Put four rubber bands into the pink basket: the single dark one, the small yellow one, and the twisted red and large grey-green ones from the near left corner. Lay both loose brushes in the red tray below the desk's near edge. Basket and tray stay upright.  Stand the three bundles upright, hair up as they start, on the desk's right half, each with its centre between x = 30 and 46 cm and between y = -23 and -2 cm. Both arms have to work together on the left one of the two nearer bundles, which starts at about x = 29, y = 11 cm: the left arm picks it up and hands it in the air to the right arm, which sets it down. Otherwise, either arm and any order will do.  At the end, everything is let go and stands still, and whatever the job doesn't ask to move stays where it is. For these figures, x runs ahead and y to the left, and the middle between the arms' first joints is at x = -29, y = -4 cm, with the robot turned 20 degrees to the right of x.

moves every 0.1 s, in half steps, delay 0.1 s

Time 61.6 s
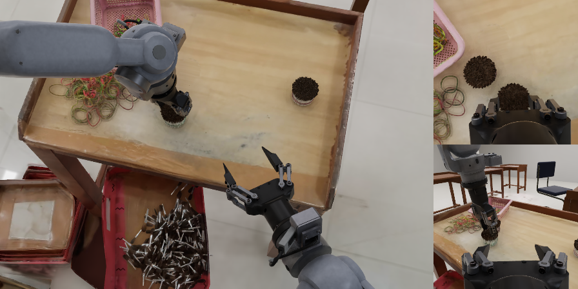C567 R516719339462534586591500540080e597667205 L481746373508598515589500455049e400628337

R494504508 L497474499500512500500
R490508519 L497448499500526500500
R485512529 L510432503502532499500
R487516534 L521434499502534499500e525402498
R486516537 L533448492502534499500e560372502
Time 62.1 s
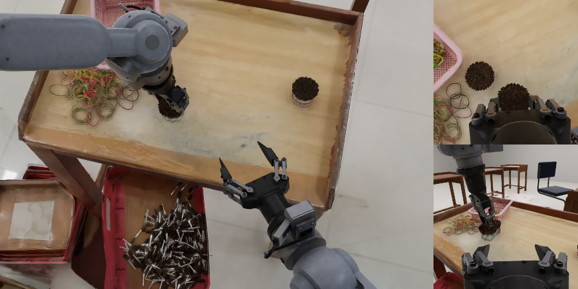C567 R513720343462534586591500541080e595669209 L482737372511599512580499440049e399622336

R486516537499500498500 L533456497505536502500
R488514532 L543474491503536501500
R489514529 L555486482501534502500e578440500
R490510527 L560490485503534501500
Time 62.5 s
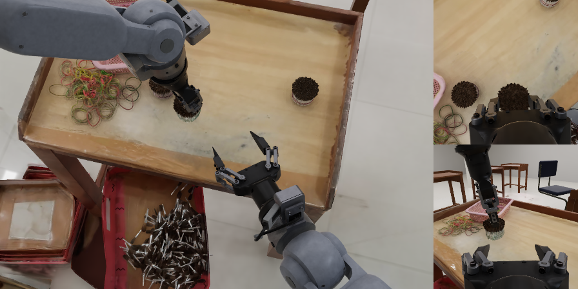C567 R511723349462534586591500541080e593671216 L491731369514599509562499421049e412604336

R490508525 L563492486502534499500
R492508520e486518514 L554494485500528500500e564472496
R493508517e487516511 L546496486503522501500e566470493
R487512528 L525496498504512501500
